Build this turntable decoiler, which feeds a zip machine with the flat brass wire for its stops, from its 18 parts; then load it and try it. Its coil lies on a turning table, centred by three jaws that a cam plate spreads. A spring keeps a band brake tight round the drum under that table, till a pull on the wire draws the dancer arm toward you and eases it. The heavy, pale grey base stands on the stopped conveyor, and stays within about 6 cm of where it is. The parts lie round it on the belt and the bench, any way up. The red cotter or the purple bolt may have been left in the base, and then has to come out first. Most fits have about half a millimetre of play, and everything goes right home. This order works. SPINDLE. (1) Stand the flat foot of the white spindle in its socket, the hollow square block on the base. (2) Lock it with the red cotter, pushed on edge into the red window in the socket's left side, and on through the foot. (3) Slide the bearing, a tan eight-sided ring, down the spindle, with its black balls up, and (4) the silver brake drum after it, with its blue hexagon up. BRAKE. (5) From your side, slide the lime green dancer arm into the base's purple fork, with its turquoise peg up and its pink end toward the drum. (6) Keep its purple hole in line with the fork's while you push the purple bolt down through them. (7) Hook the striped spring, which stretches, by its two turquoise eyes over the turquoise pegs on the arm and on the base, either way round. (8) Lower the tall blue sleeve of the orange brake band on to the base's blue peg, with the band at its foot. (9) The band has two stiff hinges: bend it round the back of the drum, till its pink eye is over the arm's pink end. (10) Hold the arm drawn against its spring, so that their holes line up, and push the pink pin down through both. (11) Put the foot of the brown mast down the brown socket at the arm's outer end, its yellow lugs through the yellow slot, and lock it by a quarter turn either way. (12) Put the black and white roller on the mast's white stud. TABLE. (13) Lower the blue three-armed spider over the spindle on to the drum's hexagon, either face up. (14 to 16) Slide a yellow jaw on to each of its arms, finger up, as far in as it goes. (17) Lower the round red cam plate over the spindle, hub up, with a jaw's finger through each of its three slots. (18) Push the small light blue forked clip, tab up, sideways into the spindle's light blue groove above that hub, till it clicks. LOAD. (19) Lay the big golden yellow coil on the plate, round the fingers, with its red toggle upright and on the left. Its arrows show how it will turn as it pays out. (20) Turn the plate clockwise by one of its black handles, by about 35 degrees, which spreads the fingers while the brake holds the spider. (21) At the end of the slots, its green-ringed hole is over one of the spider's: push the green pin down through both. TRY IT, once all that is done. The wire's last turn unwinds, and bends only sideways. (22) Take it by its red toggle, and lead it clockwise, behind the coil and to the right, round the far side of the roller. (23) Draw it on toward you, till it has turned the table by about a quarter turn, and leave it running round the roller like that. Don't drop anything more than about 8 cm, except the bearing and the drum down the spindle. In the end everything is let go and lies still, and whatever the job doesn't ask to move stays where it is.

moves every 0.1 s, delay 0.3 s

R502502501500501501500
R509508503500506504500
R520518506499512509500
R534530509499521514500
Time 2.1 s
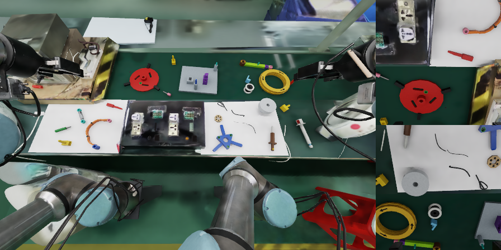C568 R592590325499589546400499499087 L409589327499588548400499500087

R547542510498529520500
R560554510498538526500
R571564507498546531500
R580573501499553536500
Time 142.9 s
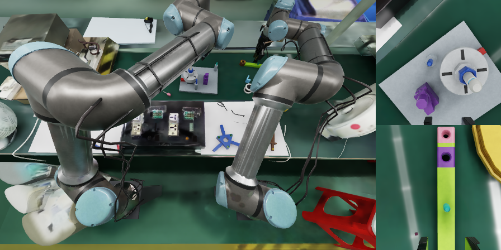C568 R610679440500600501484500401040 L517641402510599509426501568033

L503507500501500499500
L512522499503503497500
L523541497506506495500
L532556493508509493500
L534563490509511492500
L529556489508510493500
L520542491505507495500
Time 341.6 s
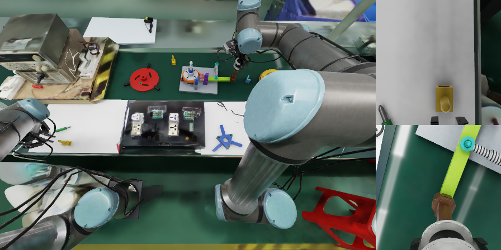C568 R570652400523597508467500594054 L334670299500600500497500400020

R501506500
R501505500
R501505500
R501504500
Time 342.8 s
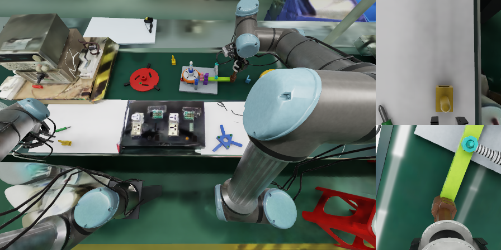C568 R570656400523597508467500594054 L334670299500600500497500400020

R501505500
R501504500
R501503500
hold
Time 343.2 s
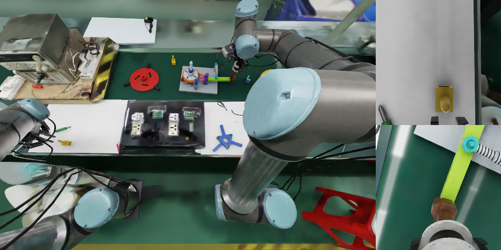C568 R570657400523597508467500594054 L334670299500600500497500400020

hold
hold
hold
hold
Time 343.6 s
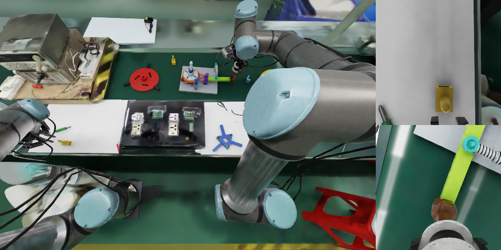C568 R570658400523597508467500594054 L333670299500600500497500400020

R500500500500500500514
R500500500500500500508
R500500500500500500508
R500500500500500500508
R500500500500500500507
hold
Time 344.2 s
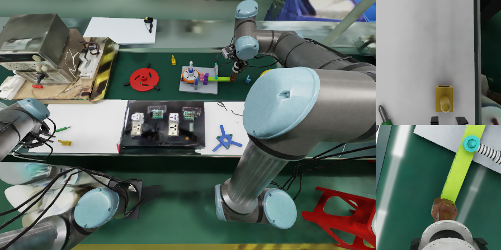C568 R570658400523597508467500594054 L333670299500600500497500400020

hold
hold
hold
hold
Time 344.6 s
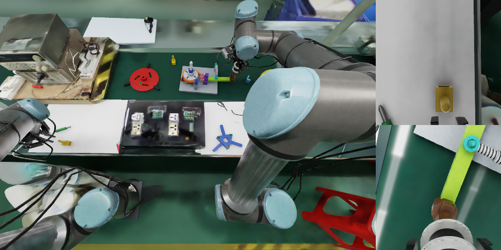C568 R570658400523597508467500594062 L333670299500600500497500400020

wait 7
R498494499
R497488499
R496482498
R494476499
R494477499
R494476499
R494475499
R494474498
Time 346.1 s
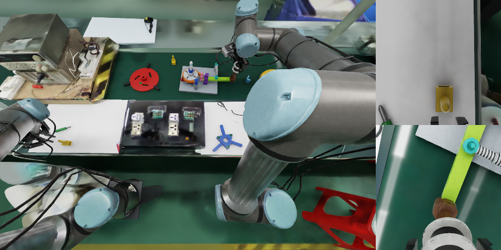C568 R569655399523597508467500594062 L333670299500600500497500400020

R495476499
R496476499
R498475500
R499474500
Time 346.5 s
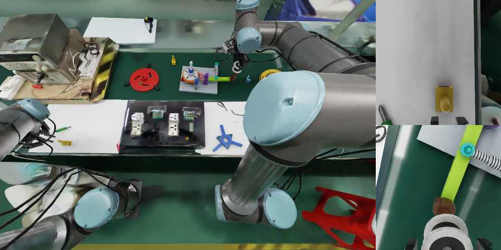C568 R568650399523597508467500594062 L333670299500600500497500400020

R499477500
R499482500
R499488500
R499492500
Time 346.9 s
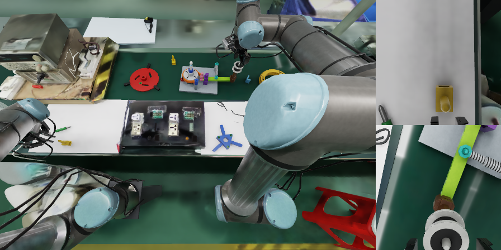C568 R567645399523597508467500594062 L333670299500600500497500400020

R500494500
R500496500
R500496500
R500497500
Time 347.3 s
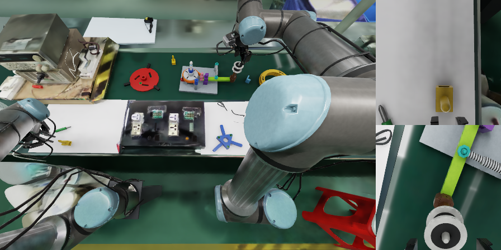C568 R567642399523597508467500594062 L333670299500600500497500400020

R500498500
hold
hold
hold
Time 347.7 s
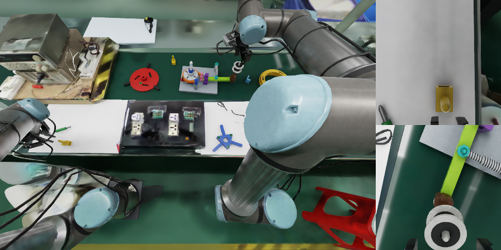C568 R567642399523597508467500594062 L333670299500600500497500400020

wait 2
R499501499500499500500
R498503494499496500500
R496505486498492500500
R494509475496486501500
R492512464495481502500
R489516453493475502500
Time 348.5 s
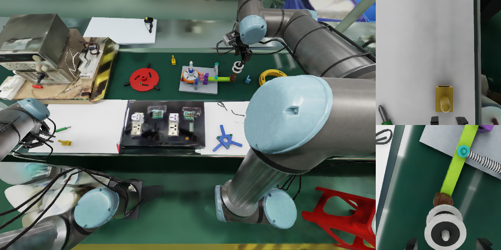C568 R567641398523597509466500594062 L333670299500600500497500400020

R488520443492471503500
R486524434491467503500
R484528425491463504500
R483532418491460504500
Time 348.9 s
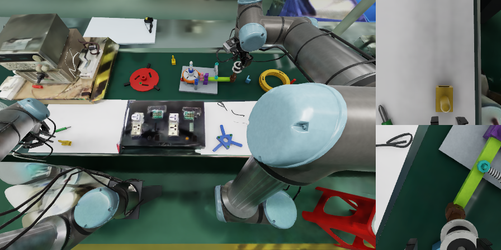C568 R565644390521597508452503588062 L333670299500600500497500400020

R481535412491458505500
R480538408492456505500
R480540405492456506500
R480541404493456506500
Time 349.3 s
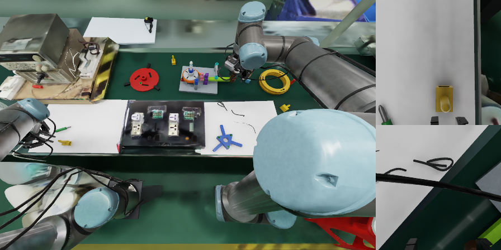C568 R562650373516599506428507569062 L333670299500600500497500400020

R480542405493457506500
R480542408494458506500
R481541412495461505500
R482539419496464505500
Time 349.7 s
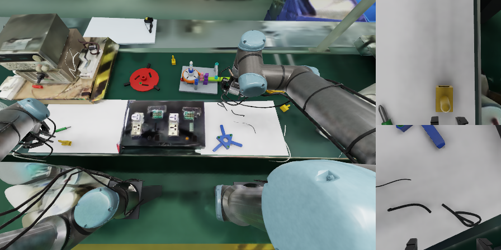C568 R557659351510599504408507538062 L333670299500600500497500400020

R484535427497468505500
R486531437497472504500
R489525449498478504500
R492519462499484503500
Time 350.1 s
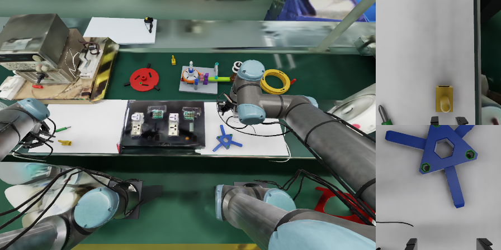C568 R552669329504600502400504505062 L333670299500600500497500400020

R495512476499490502500
R497507486500494501500
R498504493500497500500
R499502496
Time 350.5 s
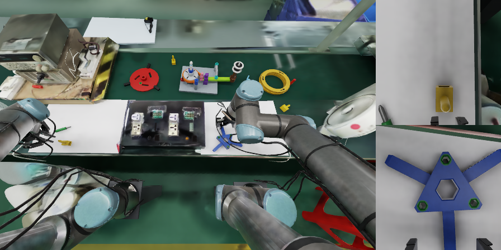C568 R550675316501600501401501485062 L333670299500600500497500400020

R499502498
hold
hold
hold
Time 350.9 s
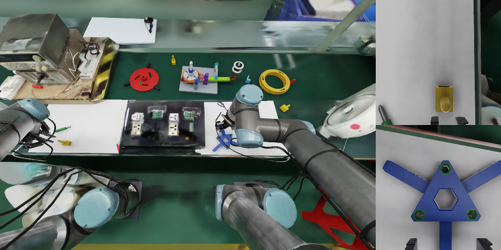C568 R549676314500600501402500481062 L333670299500600500497500400020

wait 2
R500505500499500501468
R500510500499500501468
R500513500500500500468
R501515500
R501515500500500500479
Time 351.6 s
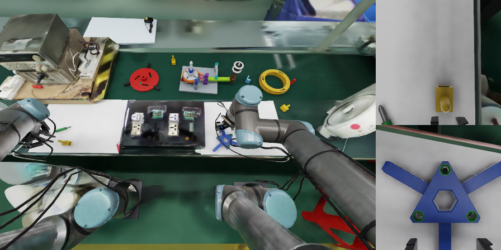C568 R549677314500600501402501481062 L334670299500600500497500400020

R501514500500500500494
R500513500
R500512501
R500511501
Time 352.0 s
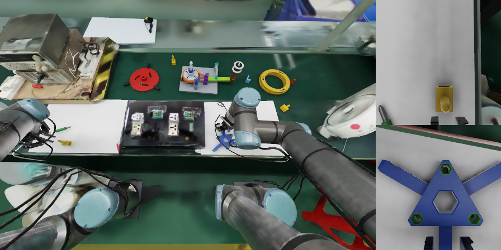C568 R549680314500600500402500481030 L334670299500600500497500400020

R500510501
R500509500
R500508500
R500507500
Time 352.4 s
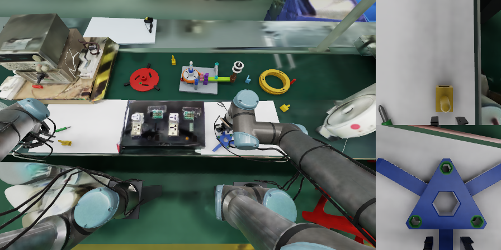C568 R549683314500600500402500481030 L334670299500600500497500400020

R500506500
R500506500
R500505500
R500505500
